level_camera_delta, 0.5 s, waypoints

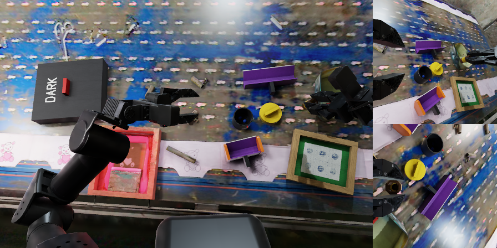R 338 844 320, -33 84 42, 71 -8 70, 28. L -39 769 292, 68 67 29, -8 47 -88, 52. Camera 1015, -8 95 29, 100 8 0

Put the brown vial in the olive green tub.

R614522511479535495472 L500500500500500500501
